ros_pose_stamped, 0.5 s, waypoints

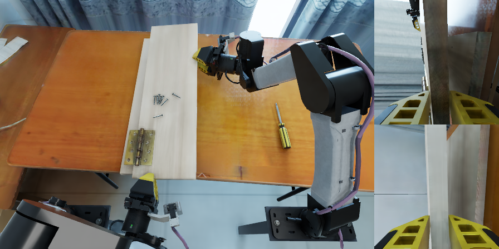R 490 -27 92, 39 90 -20, 5 -24 -97, 19. L 101 97 55, 97 -21 -11, -12 -5 -99, 20. Camera -32 -1 620, 46 1 -89, 1 -100 0
right_pose: {position: {x: 0.4902, y: -0.0274, z: 0.0923}, orientation: {x: -0.768, y: 0.103, z: -0.175, w: 0.607}}
right_gripper: {position: 0.0191}
left_pose: {position: {x: 0.1013, y: 0.0968, z: 0.0552}, orientation: {x: -0.491, y: 0.561, z: -0.534, w: 0.399}}
left_gripper: {position: 0.0198}

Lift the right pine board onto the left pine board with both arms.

right_pose: {position: {x: 0.4928, y: 0.0053, z: 0.0630}, orientation: {x: -0.777, y: 0.121, z: -0.148, w: 0.600}}
right_gripper: {position: 0.0150}
left_pose: {position: {x: 0.1028, y: 0.1313, z: 0.0513}, orientation: {x: -0.497, y: 0.560, z: -0.526, w: 0.402}}
left_gripper: {position: 0.0000}
